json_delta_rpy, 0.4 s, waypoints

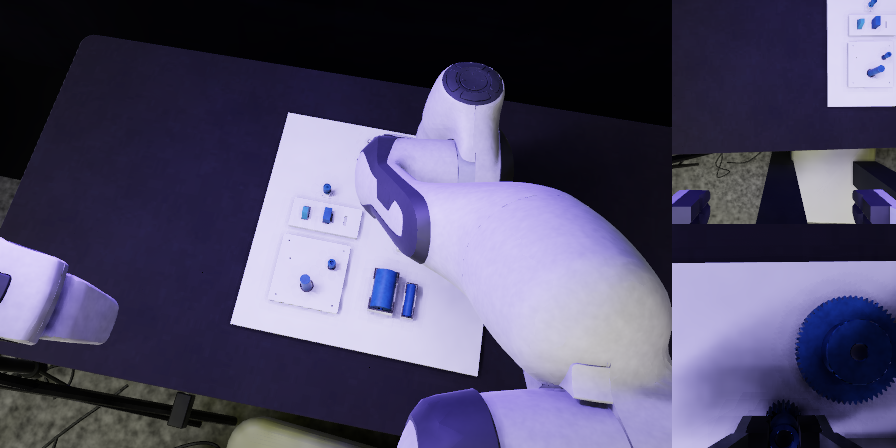R 677 -124 31, 0 0 -100, 2 -100 0, 14. L 326 253 314, -1 -1 -100, 1 -100 1, 78. Camera 305 -50 807, 33 7 -94, 22 -98 0

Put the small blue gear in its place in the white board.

{"right": {"position": {"x": 3.3, "y": 9.6, "z": 42.3}, "rotation": {"roll": 0.0, "pitch": -0.1, "yaw": 0.0}, "grip": 0.00}}
